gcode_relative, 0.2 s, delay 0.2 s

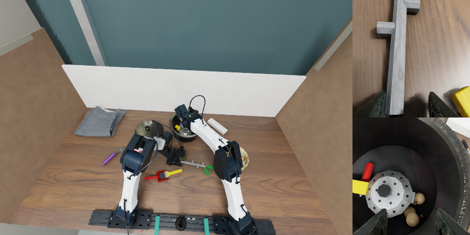R 496 -39 170, 60 -21 -77, -31 -95 2, 41. L 312 13 15, -15 -70 -70, -99 15 6, 36. Camera -84 45 882, 67 1 -74, 5 -100 2

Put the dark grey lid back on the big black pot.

T1 G91 G1 X0.0 Y0.0 Z0.0 A0.0 B0.0 C0.0 S41.8
T2 G91 G1 X10.0 Y13.9 Z23.7 A-0.1 B0.6 C3.6 S42.8
